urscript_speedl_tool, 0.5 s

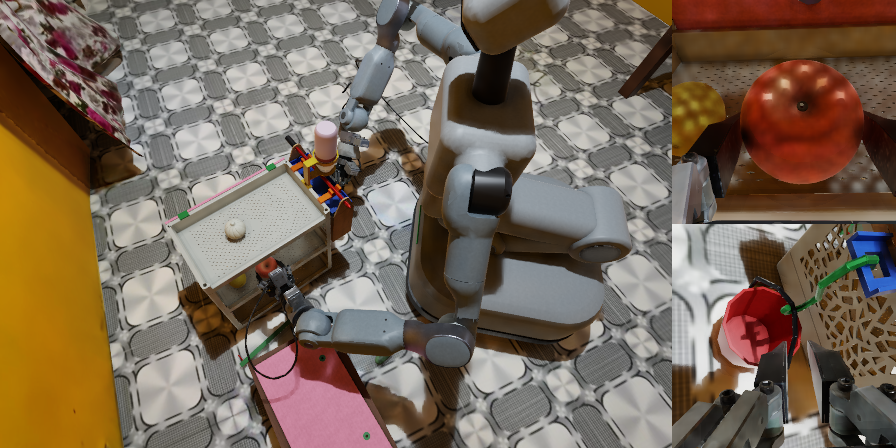R 0 1187 803, -23 71 -67, -81 -52 -27, 15. L -224 1112 486, -56 34 76, 81 0 59, 68. Camera 1366, 0 87 50, 100 0 0

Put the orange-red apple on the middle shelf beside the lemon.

speedl(in_tool([0.000, 0.000, 0.000, 0.00, 0.00, 0.00]), a=5) # right
rq_move(216) # right
speedl(in_tool([0.019, 0.001, 0.049, 0.00, 0.00, 0.00]), a=5) # left
rq_move(186) # left
